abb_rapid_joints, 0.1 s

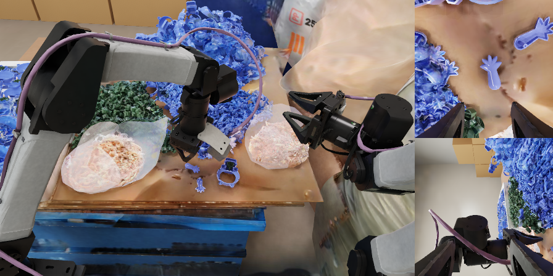R joints -4 78 17 60 -52 90, 323 -198 207, 67 75 -1, -2 0 -100, 48. L joints -45 127 103 -67 -6 66, 308 22 59, 5 9 -99, -93 37 -1, 41. Camera -184 -30 588, 72 1 -70, 5 -100 3
T_ROB_R: MoveAbsJ [-3.8,78.3,17.3,59.8,-52.0,90.1], vmax, fine, tool0;
T_ROB_R: g_MoveTo 48.2;
T_ROB_L: MoveAbsJ [-45.1,127.1,102.9,-67.4,-5.5,66.3], vmax, fine, tool0;
T_ROB_L: g_MoveTo 40.6;

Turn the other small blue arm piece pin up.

T_ROB_L: MoveAbsJ [-44.8,127.2,103.3,-69.1,-5.0,66.7], vmax, fine, tool0;
T_ROB_L: g_MoveTo 41.6;
